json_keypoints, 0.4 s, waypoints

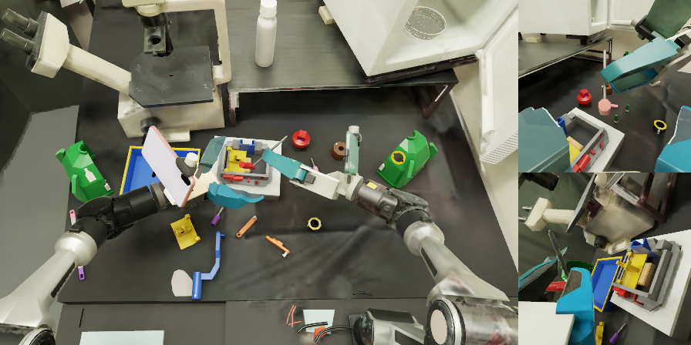R 362 -94 188, 66 71 -26, 24 -52 -82, 16. L 349 -33 189, 39 -90 -17, -92 -40 1, 11. Camera -2 10 846, 45 -10 -89, -12 -99 5
{"right": {"points": [283.1, -179.2, 218.9, 357.6, -84.7, 202.8, 366.3, -103.7, 173.0]}, "left": {"points": [301.9, 75.8, 209.4, 334.4, -39.0, 189.1, 363.1, -26.6, 188.7]}}

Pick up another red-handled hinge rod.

{"right": {"points": [265.5, -195.1, 225.3, 339.4, -100.1, 209.5, 348.4, -119.5, 179.0]}, "left": {"points": [301.9, 75.8, 209.4, 339.5, -36.8, 189.0, 357.9, -28.8, 188.8]}}
